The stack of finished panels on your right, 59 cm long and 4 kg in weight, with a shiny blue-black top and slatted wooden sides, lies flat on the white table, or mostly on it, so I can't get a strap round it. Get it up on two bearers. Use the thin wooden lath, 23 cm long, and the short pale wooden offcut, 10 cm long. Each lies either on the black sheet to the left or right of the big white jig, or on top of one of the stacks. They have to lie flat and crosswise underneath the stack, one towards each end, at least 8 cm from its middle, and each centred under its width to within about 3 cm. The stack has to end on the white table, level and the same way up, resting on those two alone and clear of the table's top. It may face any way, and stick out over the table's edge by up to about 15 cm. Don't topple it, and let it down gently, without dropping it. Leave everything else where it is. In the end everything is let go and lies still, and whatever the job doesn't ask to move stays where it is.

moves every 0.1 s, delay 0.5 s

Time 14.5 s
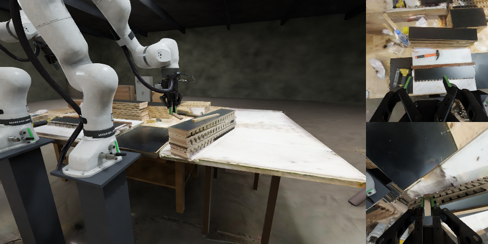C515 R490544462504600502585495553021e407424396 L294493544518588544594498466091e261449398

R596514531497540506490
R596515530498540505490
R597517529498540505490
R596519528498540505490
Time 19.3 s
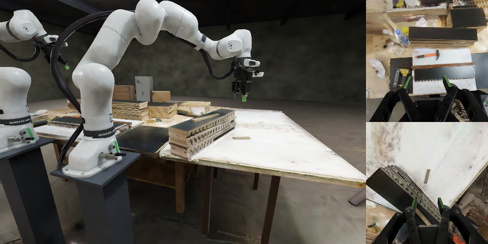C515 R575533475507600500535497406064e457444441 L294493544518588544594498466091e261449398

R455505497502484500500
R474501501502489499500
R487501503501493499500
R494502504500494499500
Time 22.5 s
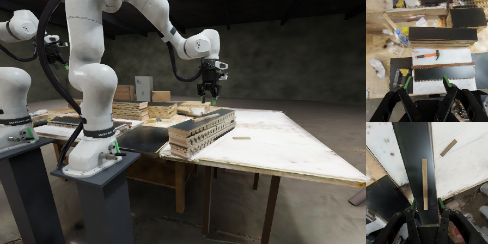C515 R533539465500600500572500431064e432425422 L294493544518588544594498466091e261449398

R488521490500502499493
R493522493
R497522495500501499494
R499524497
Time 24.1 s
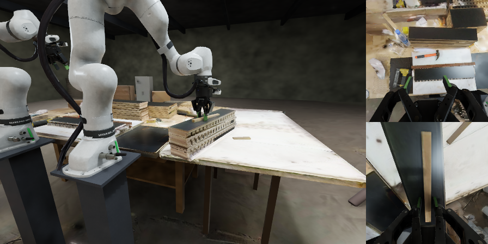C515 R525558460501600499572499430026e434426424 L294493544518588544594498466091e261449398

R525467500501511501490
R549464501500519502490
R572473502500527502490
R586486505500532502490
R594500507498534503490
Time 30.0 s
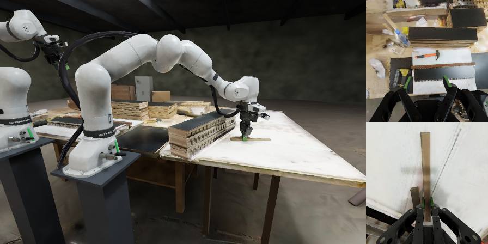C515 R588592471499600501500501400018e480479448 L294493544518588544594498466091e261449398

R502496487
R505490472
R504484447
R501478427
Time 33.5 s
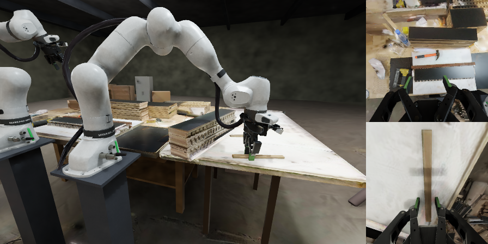C515 R575591417499600500499500400054e477459431 L294493544518588544594498466091e261449398

R428481467508536517507
R429487471509538517512
R431487474510539517507
R433485479510539517508
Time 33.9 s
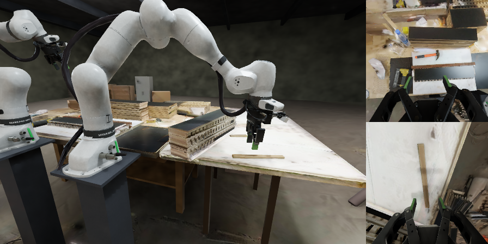C515 R572573412495600505486504401074e472452428 L294493544518588544594498466091e261449398

R435484483510539517500
R436484487510539517500
R436484491510539518500
R439485495510538518500
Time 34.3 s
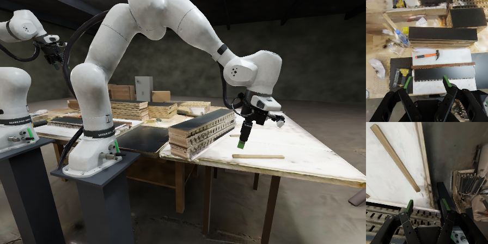C515 R554571401482597516450505413088e468446422 L294493544518588544594498466091e261449398

R442486498509536518500
R445487502509536519500
R446488504510536520500
R447488507510537521500
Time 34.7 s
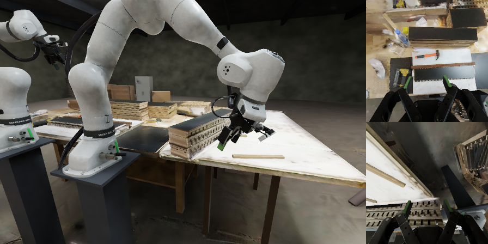C515 R537569394474591533421500439091e464442417 L294493544518588544594498466091e261449398

R449489509511537521500
R452489513511537522500
R455489516512537522500
R459490518512535522500
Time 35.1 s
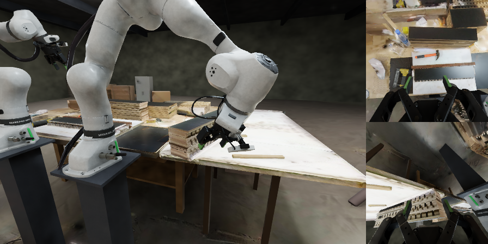C515 R521568392472582550406487469091e462439412 L294493544518588544594498466091e261449398

R463490520512533522500
R466491522512532523500
R469492523513533524500
R472494525514533525500
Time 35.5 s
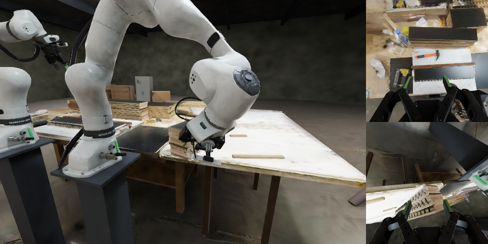C515 R507568393476570567406467501091e460439408 L294493544518588544594498466091e261449398

R473496525516533526500
R477498525516531526500
R479500524516529526500
R479502527517528526500
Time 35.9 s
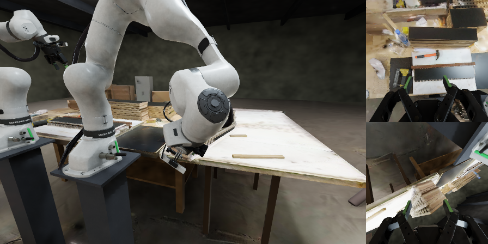C515 R497569398485557581420445524091e460438405 L294493544518588544594498466091e261449398

R478503531517528526500
R472505538515524522500
R467506543512519518500
R469504539508512511500
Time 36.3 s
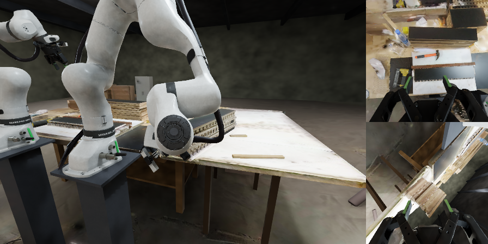C515 R489569405499542591445424535091e462440402 L294493544518588544594498466091e261449398

R473501534505507507500
R484498520502504503500
R493498510
R498498504
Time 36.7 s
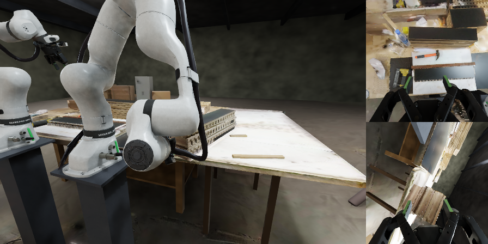C515 R482572415513530594472410533091e465443401 L294493544518588544594498466091e261449398

R500498502
R500498502
R499498502
R499497503
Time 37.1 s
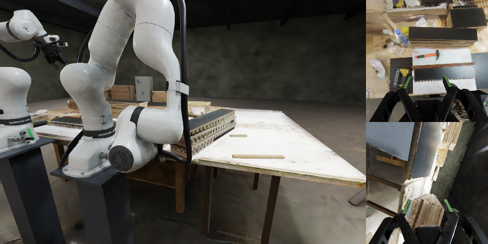C515 R475573423516526595479407529091e466444401 L294493544518588544594498466091e261449398

R500497503
R500497502
R500497502
R500497501
R500497501
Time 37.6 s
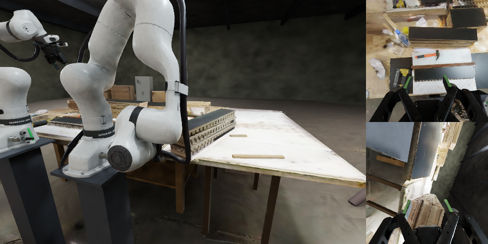C515 R475573423517526595479407530091e466444401 L294493544518588544594498466091e261449398

R500497501
R500497501
R500497501
R500497501
R500497501
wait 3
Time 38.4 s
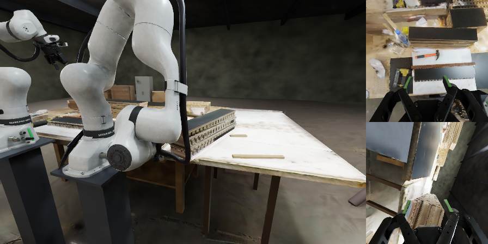C515 R475573423517527595479407530091e465443401 L294493544518588544594498466091e261449398

hold
hold
hold
hold
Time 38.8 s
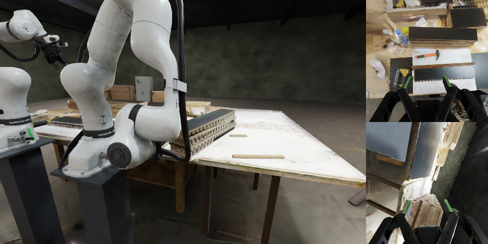C515 R475572424517527595478407530091e464442401 L294493544518588544594498466091e261449398

hold
R501502509
R502504518
R504505527
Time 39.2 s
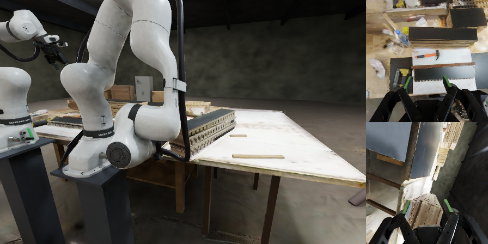C515 R475572424518527595478407531091e464442402 L294493544518588544594498466091e261449398

R504507533
R505507535
R505506534
R509504524
R513502513
R517501502
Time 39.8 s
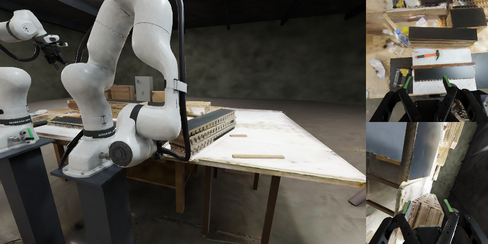C515 R476573429518527595479407530091e464442404 L294493544518588544594498466091e261449398

R520500495
R517500495
R513500497
R511494499
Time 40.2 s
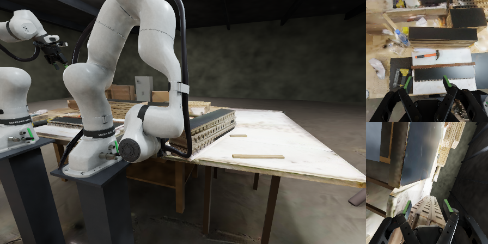C515 R477575437517527595479407530091e465442408 L294493544518588544594498466091e261449398

R512488500
R513481502
R514475503
R514469503
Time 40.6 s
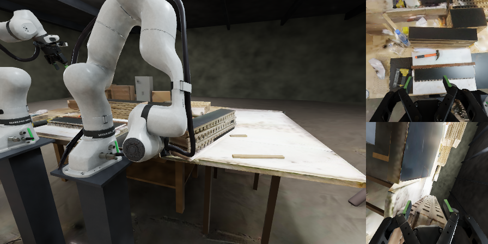C515 R480575437517527595478407531091e465442408 L294493544518588544594498466091e261449398

R514465503
R514460504
R513451507504501498500
R511442510506501497500
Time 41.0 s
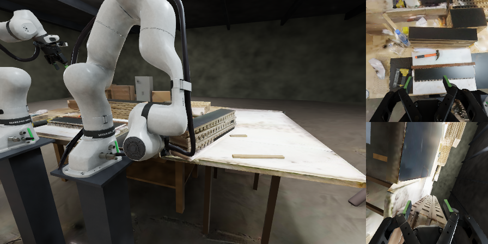C515 R480574437517528594480407531091e463440408 L294493544518588544594498466091e261449398

R510436513508501496500
R510432514509501495500
R510430515509501495500
R510431515510501494500
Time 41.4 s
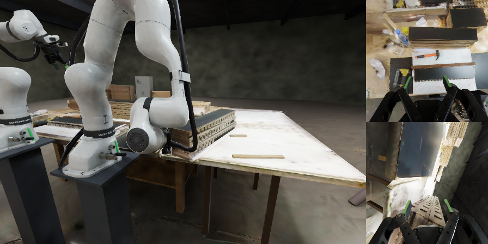C515 R482573436516535593482409537091e456436408 L294493544518588544594498466091e261449398

R511433515509500494500
R510441514509500494500
R510449512509500494500
R510455510509500494500
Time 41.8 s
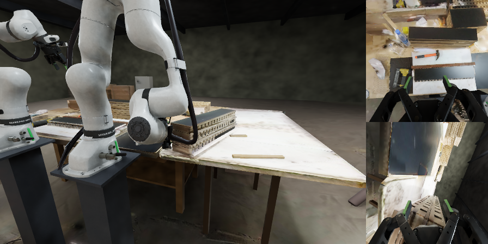C515 R483566437516536592484409538091e445430406 L294493544518588544594498466091e261449398

R510459509509500495500
R511462507509499495500
R511463507509499495500
R512463506509499495500
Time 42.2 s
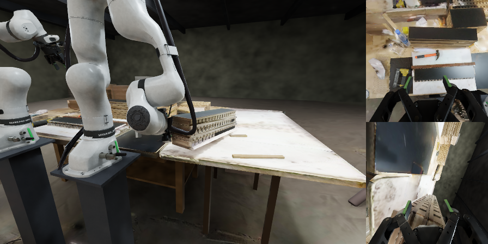C515 R483560439516536592483409538091e434426403 L294493544518588544594498466091e261449398

R512463506509499495500
R519457500509498495500
R526450493509497495500
R535447484509496495500
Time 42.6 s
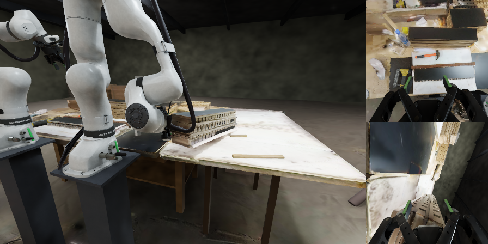C515 R482559439517535592483409538091e431425403 L294493544518588544594498466091e261449398

R542444477509495495500
R546446473509495495500
R547450471509495495500
R546456470509494496500
R545461469509493497500
R545464469509492498500
R545465469509492498500
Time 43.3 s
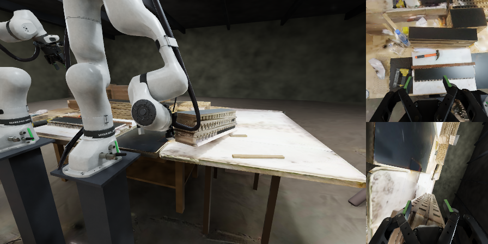C515 R489554434514536592482409538091e432425402 L294493544518588544594498466091e261449398

R545466470509492498500
R545466471509491498500
R545465472509491498500
R546465473509491499500
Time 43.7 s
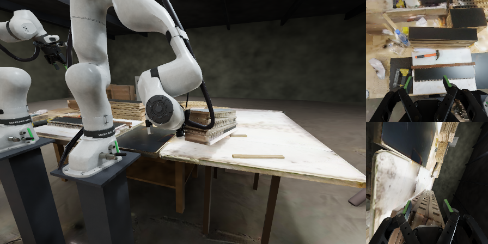C515 R499551425512535593479409537091e440428403 L294493544518588544594498466091e261449398

R546464475509492499500
R546464476509492499500
R547463477509492499500
R548463478509492499500
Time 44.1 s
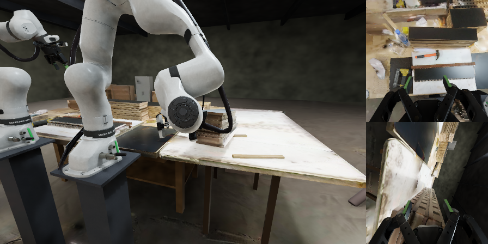C515 R510551416507535594477409535091e453434405 L294493544518588544594498466091e261449398

R549463479509493499500
R549463481510493500500
R549463482510493500500
R549463484510493500500
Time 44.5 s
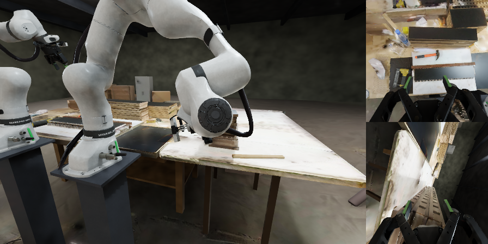C515 R521551408502535594475409534091e463441404 L294493544518588544594498466091e261449398

R549463485510493500500
R549463486510492500500
R549463488510492500500
R548463489510491500500
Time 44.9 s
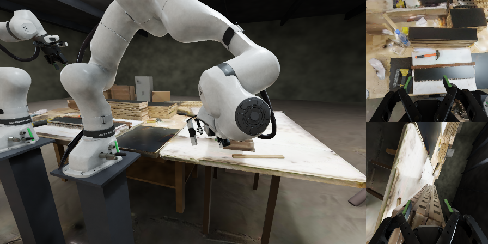C515 R533551402498536593474410534091e471449401 L294493544518588544594498466091e261449398

R547464490510491500500
R546465492510491500500
R542466493510491500500
R537467495510491500500
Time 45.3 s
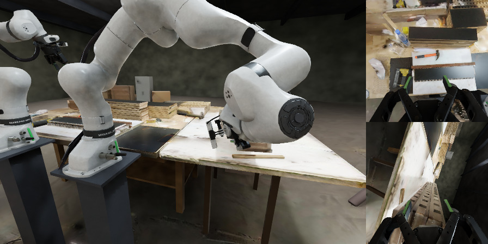C515 R546550397494536593473410533091e478459397 L294493544518588544594498466091e261449398

R523467498510492501500
R511467501510493501500
R502466503510494501500
R499465504510495500500
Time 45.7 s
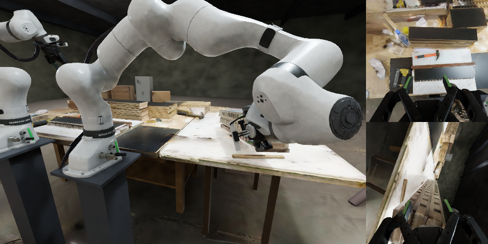C515 R560550393491536593471410532091e483470391 L294493544518588544594498466091e261449398

R498463505511496500500
R497462506511496500500
R497462506511497500500
R496462506511497500500
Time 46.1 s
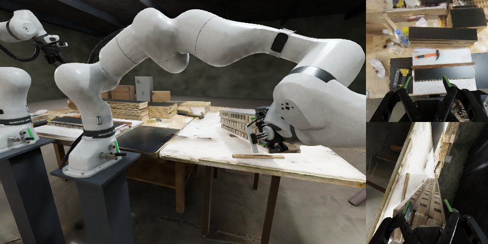C515 R566551391487536593471410531091e485479386 L294493544518588544594498466091e261449398

R496462506511497500500
R496470504511497500500
R496478502511497500500
R495486501511497500500
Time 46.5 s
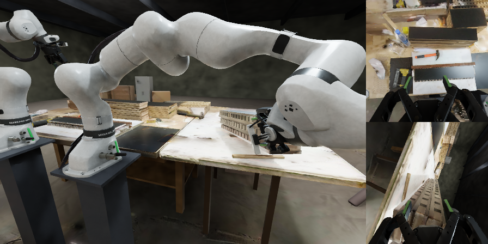C515 R567551391487536592471410531091e485481385 L294493544518588544594498466091e261449398

R495492499510497500500
R496495499510497499500
R497495499510497498500
R499492500510497497500
R499489501510496497500
R499491502509496497500
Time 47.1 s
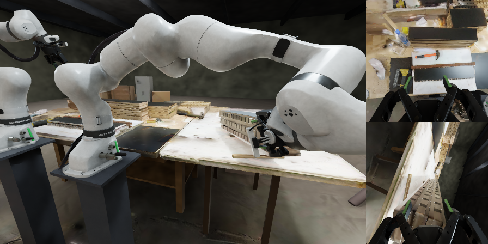C515 R566555390486535593472409530091e486484384 L294493544518588544594498466091e261449398

R498495503509496497500
R497498503509497498500
R497500504509497498500
R498501502509497498500
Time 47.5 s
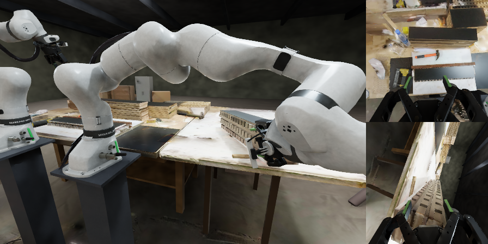C515 R566561389486534593473408530091e486489382 L294493544518588544594498466091e261449398

R499501501509497497500
R500502499509497497500
R501502498508497497500
R500502497508498498500
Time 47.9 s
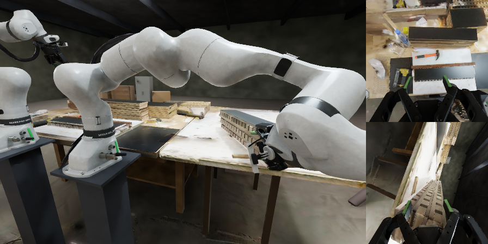C515 R566565388486534593473408529091e486492381 L294493544518588544594498466091e261449398

R499503497508498498500
R494506497507498499500
R490513499507498500500
R480513498507498501500
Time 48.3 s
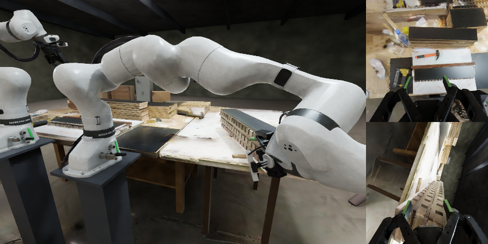C515 R566570387485533593472408529091e486497379 L294493544518588544594498466091e261449398

R470512498506498501500
R461508495506498501500
R454503493506497501500
R448488489505497502500
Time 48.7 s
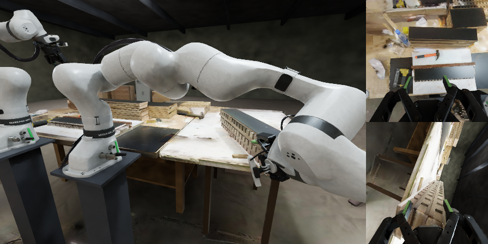C515 R567570385486533593469409527091e485501376 L294493544518588544594498466091e261449398

R446475487505497502500
R444464485505497502500
R444459485505498502500
R450464490505498501500
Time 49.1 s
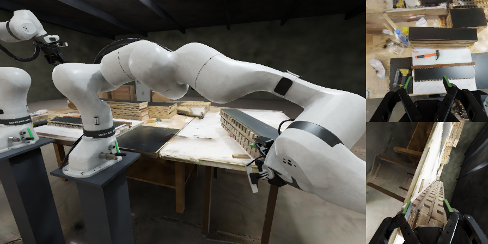C515 R562573381487531594469409526091e484498375 L294493544518588544594498466091e261449398

R456472495505498501500
R467485503505498501500
R476496509505498502500
R482503512505497502500
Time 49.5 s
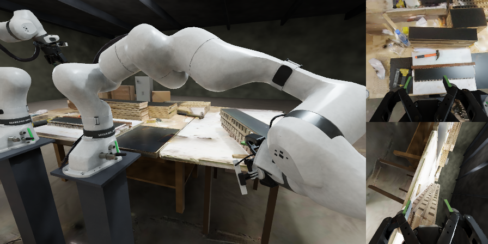C515 R550564373486531594469408526091e483488375 L294493544518588544594498466091e261449398

R484507512504496502500
R485508511504496502500
R486507510504496502500
R486507508504497502500
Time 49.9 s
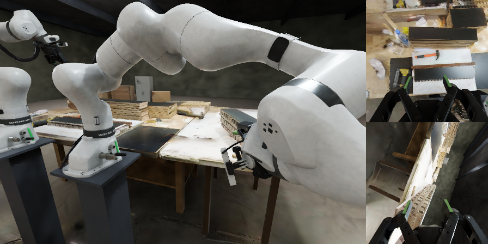C515 R543555368488531594469409526091e480479375 L294493544518588544594498466091e261449398

R486506508504497502500
R486506508504497502500
R487506508504497501500
R487506508503497501500
